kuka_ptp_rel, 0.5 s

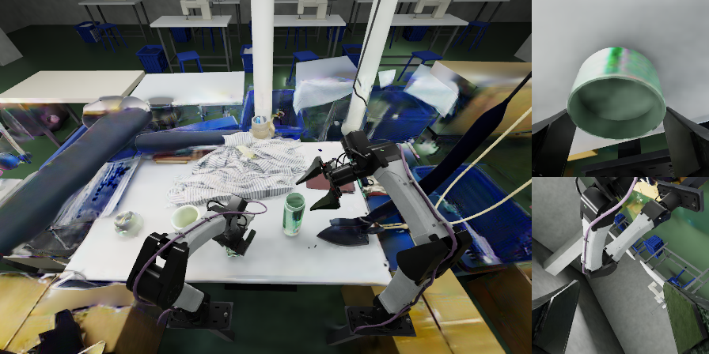R joints 19 100 113 -80 -57 57, 256 -40 349, -8 86 -51, -46 -48 -75, 87. L joints -22 85 49 -45 1 5, 219 214 37, 15 -7 -99, -46 -89 0, 87. Camera -125 64 853, 66 3 -75, 3 -100 -1

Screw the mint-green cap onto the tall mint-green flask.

L: PTP_REL {A1 0.20, A2 0.01, A3 -0.01, A4 0.18, A5 0.27, A6 0.28}
